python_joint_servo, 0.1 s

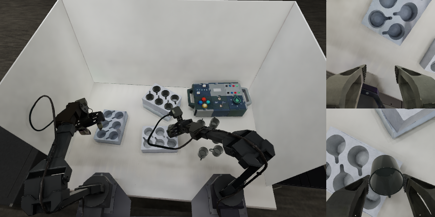R joints 32 6 43 1 11 6, 323 -72 127, 41 30 -86, 46 -88 -9, 49. L joints 8 -17 33 -1 72 -16, 263 323 242, 1 -1 -100, 39 -92 1, 46. Camera -104 -24 1030, 53 2 -85, 0 -100 -2
right.servo_j([0.564, 0.100, 0.759, 0.013, 0.186, 0.102])
right.gripper.move(0.049)
left.servo_j([0.145, -0.291, 0.579, -0.016, 1.259, -0.271])
left.gripper.move(0.046)

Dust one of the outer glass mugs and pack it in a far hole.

right.servo_j([0.566, 0.110, 0.753, -0.004, 0.190, 0.127])
right.gripper.move(0.036)
